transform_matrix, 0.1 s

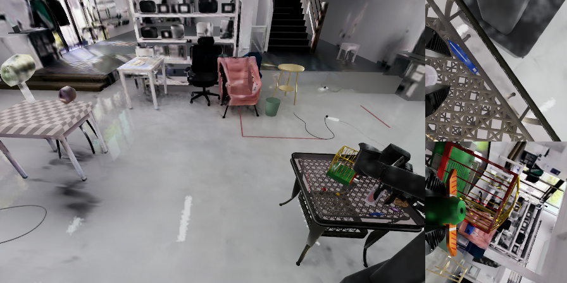R 348 -96 130, 98 17 4, 14 -88 46, 35. L 247 60 110, -5 13 -99, 83 56 3, 38. Camera -163 1197 1055, 77 -23 -59, -29 -96 0
right matrix: -0.115 0.137 0.984 0.348 0.442 -0.880 0.175 -0.096 0.889 0.455 0.041 0.130; gripper: 0.035
left matrix: -0.554 0.831 -0.046 0.247 0.821 0.555 0.130 0.060 0.134 0.035 -0.990 0.110; gripper: 0.038

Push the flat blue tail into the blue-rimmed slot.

right matrix: -0.114 0.138 0.984 0.348 0.440 -0.881 0.175 -0.096 0.890 0.453 0.040 0.130; gripper: 0.000
left matrix: -0.411 0.911 -0.033 0.241 0.904 0.412 0.110 0.057 0.114 0.016 -0.993 0.100
